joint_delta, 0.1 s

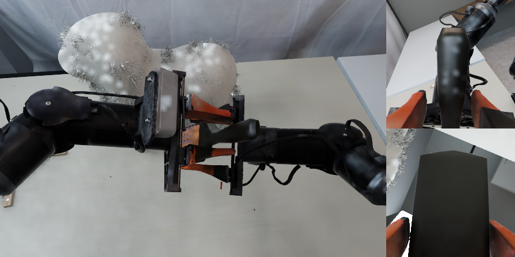R joints 12 72 -41 92 62 46, 240 -52 295, 28 94 -19, -91 19 -37, 68. L joints -27 89 -76 -82 59 113, 205 -84 372, -7 -97 -22, -92 15 -37, 40. Camera 1 0 701, 55 -11 -83, -14 -99 3

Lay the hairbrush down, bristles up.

R500501500500500500460 L500500499501501499460
